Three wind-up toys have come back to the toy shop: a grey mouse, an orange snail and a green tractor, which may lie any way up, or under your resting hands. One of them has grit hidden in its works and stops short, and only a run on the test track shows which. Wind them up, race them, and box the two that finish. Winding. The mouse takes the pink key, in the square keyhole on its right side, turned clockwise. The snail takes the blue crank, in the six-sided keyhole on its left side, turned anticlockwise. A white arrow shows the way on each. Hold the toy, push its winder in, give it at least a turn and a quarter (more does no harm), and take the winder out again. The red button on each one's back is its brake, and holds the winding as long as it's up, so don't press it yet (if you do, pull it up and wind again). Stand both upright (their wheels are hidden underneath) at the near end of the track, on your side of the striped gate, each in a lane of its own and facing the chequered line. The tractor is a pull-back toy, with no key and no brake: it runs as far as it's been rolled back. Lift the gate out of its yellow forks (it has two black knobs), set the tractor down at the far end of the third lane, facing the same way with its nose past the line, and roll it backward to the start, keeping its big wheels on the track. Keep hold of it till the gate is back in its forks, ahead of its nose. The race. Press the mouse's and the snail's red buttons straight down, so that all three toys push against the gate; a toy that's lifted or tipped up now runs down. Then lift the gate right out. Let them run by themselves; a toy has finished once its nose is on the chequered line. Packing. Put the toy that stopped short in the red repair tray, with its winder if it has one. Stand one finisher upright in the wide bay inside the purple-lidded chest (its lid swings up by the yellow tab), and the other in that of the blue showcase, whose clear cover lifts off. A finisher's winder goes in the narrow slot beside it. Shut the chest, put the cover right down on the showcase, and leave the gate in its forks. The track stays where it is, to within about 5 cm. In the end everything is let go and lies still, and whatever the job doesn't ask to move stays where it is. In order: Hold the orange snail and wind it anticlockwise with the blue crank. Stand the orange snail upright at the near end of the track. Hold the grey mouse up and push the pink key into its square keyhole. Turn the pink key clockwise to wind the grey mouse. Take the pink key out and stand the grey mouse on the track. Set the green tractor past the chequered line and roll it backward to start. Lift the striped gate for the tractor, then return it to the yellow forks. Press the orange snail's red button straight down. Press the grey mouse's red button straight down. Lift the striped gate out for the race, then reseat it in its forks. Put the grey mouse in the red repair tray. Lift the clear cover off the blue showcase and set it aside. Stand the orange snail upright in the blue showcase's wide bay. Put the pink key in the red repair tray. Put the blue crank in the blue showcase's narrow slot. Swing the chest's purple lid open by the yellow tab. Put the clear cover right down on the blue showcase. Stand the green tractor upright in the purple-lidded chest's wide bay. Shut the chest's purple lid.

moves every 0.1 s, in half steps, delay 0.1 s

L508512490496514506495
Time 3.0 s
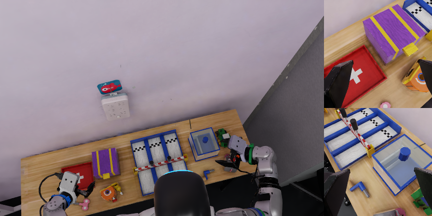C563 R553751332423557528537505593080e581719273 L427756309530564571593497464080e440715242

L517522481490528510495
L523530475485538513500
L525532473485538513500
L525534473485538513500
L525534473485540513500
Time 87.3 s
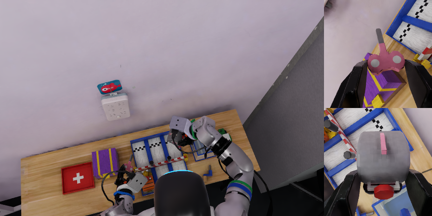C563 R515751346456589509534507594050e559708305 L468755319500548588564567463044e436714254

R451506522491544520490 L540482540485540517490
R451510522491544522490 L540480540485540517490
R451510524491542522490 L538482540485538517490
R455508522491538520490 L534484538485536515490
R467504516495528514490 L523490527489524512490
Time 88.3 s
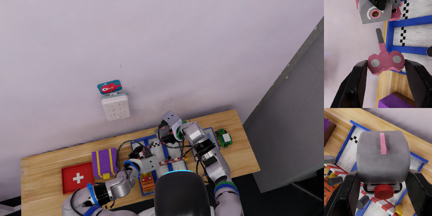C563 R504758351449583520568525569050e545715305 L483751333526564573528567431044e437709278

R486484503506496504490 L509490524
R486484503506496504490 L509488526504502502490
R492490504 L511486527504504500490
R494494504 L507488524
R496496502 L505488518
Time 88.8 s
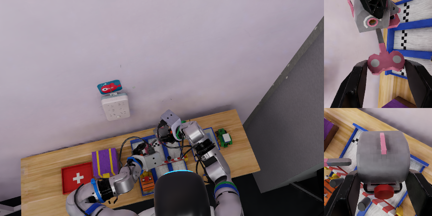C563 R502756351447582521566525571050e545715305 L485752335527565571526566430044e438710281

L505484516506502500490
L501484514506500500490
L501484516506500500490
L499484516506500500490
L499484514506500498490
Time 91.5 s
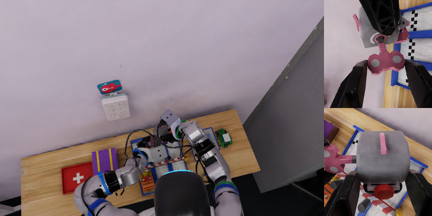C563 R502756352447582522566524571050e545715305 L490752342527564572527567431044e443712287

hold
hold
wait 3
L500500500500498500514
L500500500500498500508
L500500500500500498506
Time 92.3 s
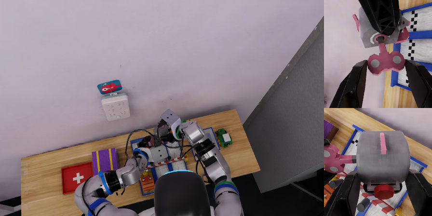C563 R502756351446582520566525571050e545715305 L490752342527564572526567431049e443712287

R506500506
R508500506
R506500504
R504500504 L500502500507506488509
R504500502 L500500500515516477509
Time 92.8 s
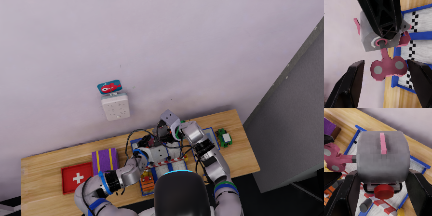C563 R501755351446582521566525571050e545715305 L490752342528563572527567431054e443712286

L504496504523522469505
L512490507526524465500
L516490507526526463500
L510492506526524463500
L506492504526524463500
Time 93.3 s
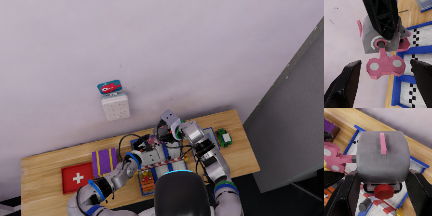C563 R502755351447582521566525571050e545715305 L490753343550543575533570437060e439713279

L506494502524524463500
L502496500487504443500
L498498498449486424500
L496494500422472408500
L500492504416468404500
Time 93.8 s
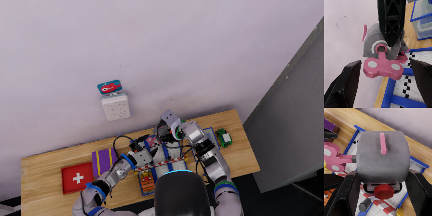C563 R502755351447582521566525571050e545715305 L492753343566525571556547432060e442717277

L500492504414468404500
L502496500414470402500
L502496500414470402500
L504496500412470402500
L504496498443482435460
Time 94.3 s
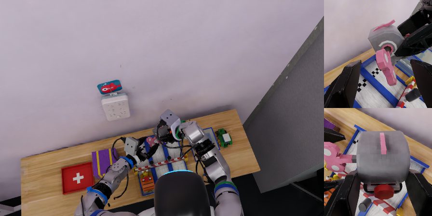C563 R502755351447582521566525571050e545715305 L491752344565524572574456448060e443720274

L506496496472492467460
L504496496492500490460
L504498498496500494473
L504500498498500496488
L500502500498498498494
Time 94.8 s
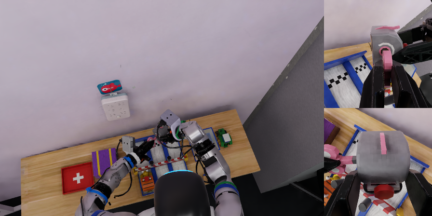C563 R502756351447582521566525571050e545715305 L492752344566523571564434462008e443720274

L500502500498500500494
L500502498500500500494
L500502498530510533494
L500500500561520567494
L500500498582528590494
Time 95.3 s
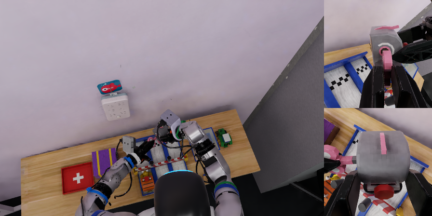C563 R502756351447582521566525571050e545715305 L492752344566523571569443455008e443720274

L500500498586530596493
L500500498588530596493
L500502498588532596493
L500502498588532596493
L500502498588532596493
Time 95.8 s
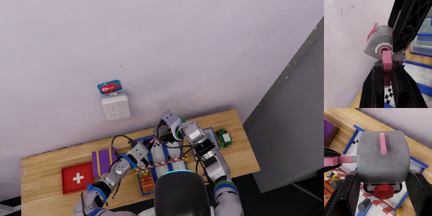C563 R502755351447582521566524571050e545715305 L492752344566523572560542432008e442718277

L498500498590530596493
L498500498590530596493
L500502500588530598493
L500500500588530598493
L500500500588530598493
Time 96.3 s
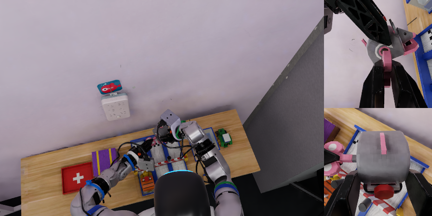C563 R502755351447582521566525571050e545715305 L492752344565523572502595469008e441715279

L500498500590530596493
L500498500559522565493
L500498500529510531493
L500500500508504508493
hold
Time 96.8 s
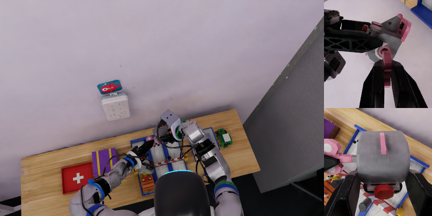C563 R502756351447582521566525571050e545715305 L491752344566523572454588514008e440714280

hold
hold
hold
L502500500502500502529
L500500500502500502529
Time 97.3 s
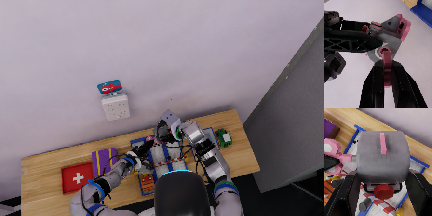C563 R502756351447582521566525571050e545715305 L491752344566523572454587515011e440714280

L500500500500500500522
L502500500498500500505
hold
hold
hold
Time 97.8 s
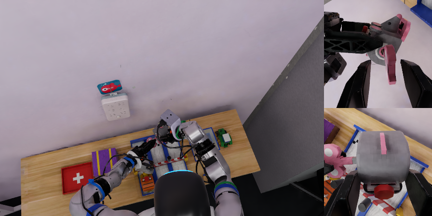C563 R502756351447582521566525571050e545715305 L492752344566523572453587516036e440714280

L498500500472490467525
L498500500441480435525
L498498502422472412513
L500494502416470406500
L498496502414470404500
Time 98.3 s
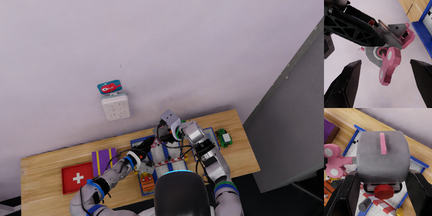C563 R502755351447582521566525571050e545715305 L492753343566524571487597480060e440714279

L498494504414468404500
L498492506416468404500
L496492506416468404500
L496492506416468404500
L496492506416468404500
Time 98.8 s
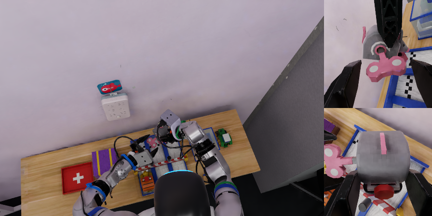C563 R502756351447582521566525571050e545715305 L492753343566525571554550432060e442718277

L496494504414468406500
L498494502414470406500
L500496502414470404500
L502496502414470404500
L502496500414470404500
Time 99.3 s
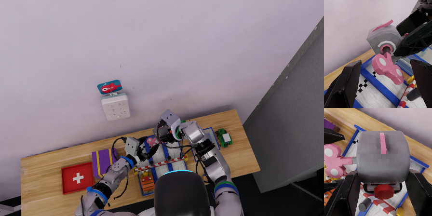C563 R502756351447582521566525571050e545715305 L491752344565524572572451451060e443720274

L502496498414472404500
L504496498445482435460
L500498500473492469460
L498500500492498492460
L498502498496498498473
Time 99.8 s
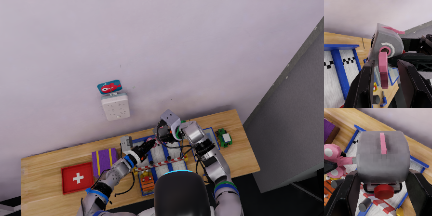C563 R502756351447582521566525571050e545715305 L492752344567524571548413484013e444721274

L498500500500498498488
L498500500500498500494
L498500500500498500494
L498500500500500500494
L498500500529510531494
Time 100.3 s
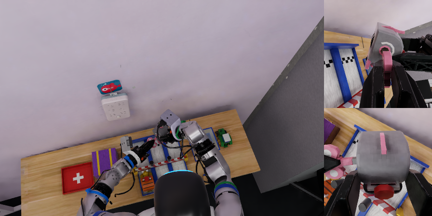C563 R502756351447582521566525571050e545715305 L492752344566523571547413485008e444721273

L498500500559520565494
L500500500582526590493
L500500500588528594493
L500500500588530596493
L500500500588530596493
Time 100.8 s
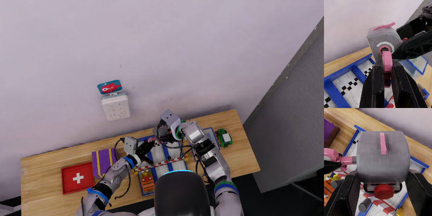C563 R502755351447582521566525571050e545715305 L492752344566523572575470441008e443720274

L500498500588530596493
L500498498588530594493
L500500498588530594493
L500500498586530594493
L500500498586530596493
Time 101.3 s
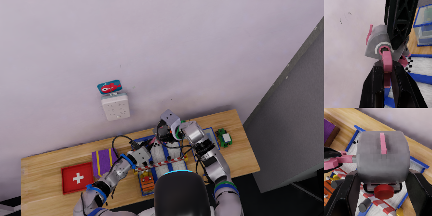C563 R502755351446582521566525571050e545715305 L491752344565523572548561437008e442718277

L502500498586530596493
L502500500588532596493
L502500500588532594493
L500498500588530594493
L500498500588530594493
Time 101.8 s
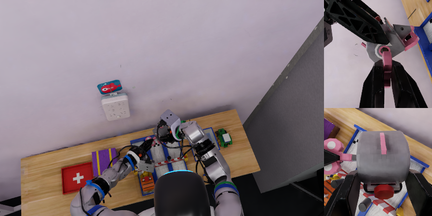C563 R502756351447582521566525571050e545715305 L491752344565523572479597489008e440715279

L500498500559520563529
L502500498529510531529
L500498500508502508521
L500498500502502504505
hold
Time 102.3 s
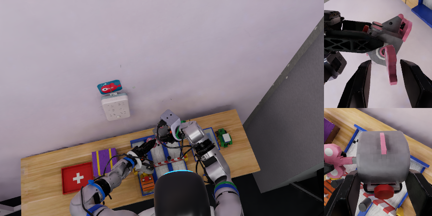C563 R502756351447582521566525571050e545715305 L491752343566522572454588515036e440714279

hold
hold
L500500500471490469525
L500500502443480435525
L498498504420470412513
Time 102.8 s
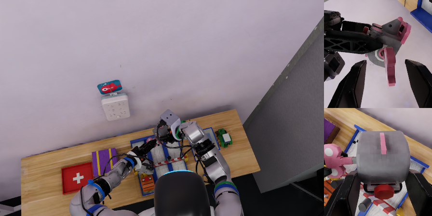C563 R502756351447582521566525571050e545715305 L492753343566524571461592506053e440714279

L500494504416468406500
L500494502414468404500
L500492504414470402500
L498490506416468402500
L498490506416468402500
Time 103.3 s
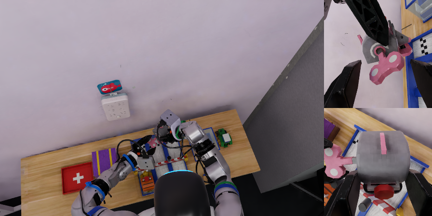C563 R502756351447582521566525571050e545715305 L492753343566525571529578445060e441717278

L498490506416468402500
L496490508416468402500
L496492508414466404500
L498494504414468404500
L502494502414470404500
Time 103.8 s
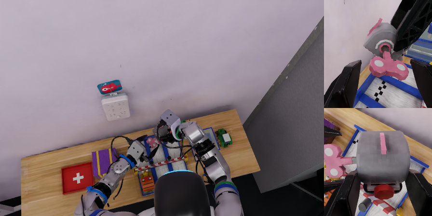C563 R502756351447582521566525571050e545715305 L491753343566525571575487435060e443720275

L502494502414470404500
L502494500414470404500
L504494500414470402500
L504494500445480433460
L500496502474490467460
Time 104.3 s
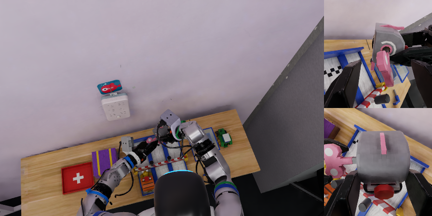C563 R502756351447582521566525571050e545715305 L492752344566524571550415481047e444721273

L498498500492496492460
L498500500496498496473
L500498500498498498488
L498500500498498498493e506508494
L498500500498500498493
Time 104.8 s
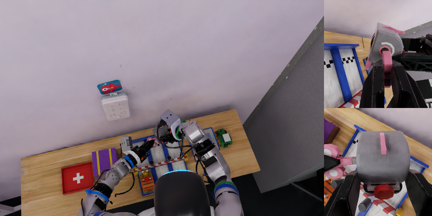C563 R502756351447582521566525571050e545715305 L492752344566523571547413485008e444722273

L498500500500500500493
L500500500530510533493
L500500502559520565493
L500502500580526588493
L500500500584528592493
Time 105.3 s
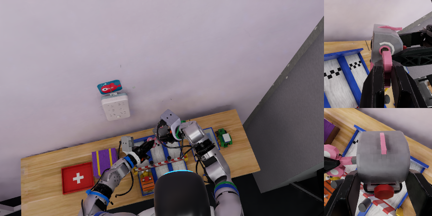C563 R502755351447582521566525571050e545715305 L492752344566523571562430465008e444722273

L500500500586528592493
L500500500586528592493
L500500500586528592494
L500500500586528594494
L500500500586530592494
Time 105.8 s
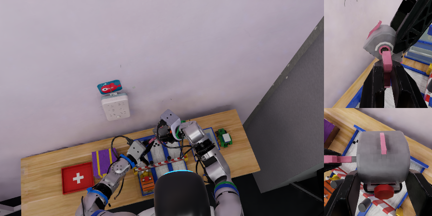C563 R502755351447582521566525571050e545715305 L492752344566524572570516431008e443720274

L500500500586530592494
L500500500586530592494
L500500500586528592494
L502500500586528592494
L502500500586528592494
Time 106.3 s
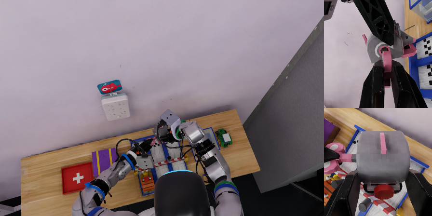C563 R502755351447582521566525571050e545715305 L491752344566523572517588456008e441717277

L502500500557518561494
L502498502529508529494
L500498502508502506494
hold
hold
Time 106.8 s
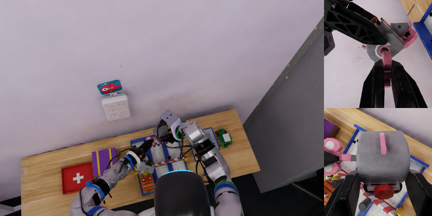C563 R502756351447582521566525571050e545715305 L491752344566523572483597484008e440715278

L500498496494488498494
L498498492486478493494
L493496486486478493494
L487494483490486494494
L483494481494494498494
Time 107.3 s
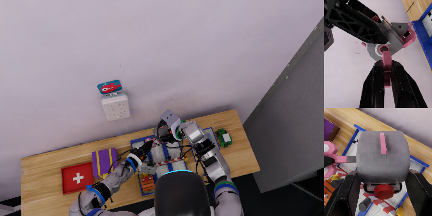C563 R502756351447582521566525571050e545715305 L491752342559525576487597478008e439716275

L485494483
L489494485
L494492496
L492492496
L488494493
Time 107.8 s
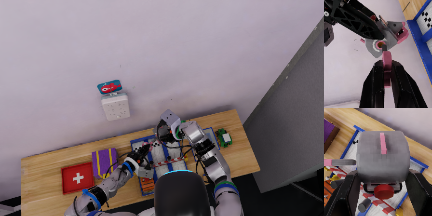C563 R502755351447582521566525571050e545715305 L488751338559527576487596476008e437713272

L486492491
L490492492
L494494496
L498496500
L498496502
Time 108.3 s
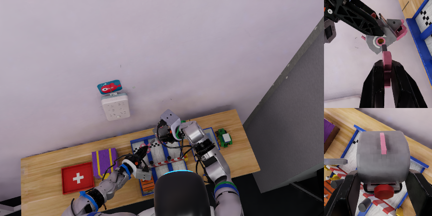C563 R502755351447582521566525571050e545715305 L486750336559527576487596476008e436712270

L498496502
L498496502
L496498502
L496500502
hold
hold
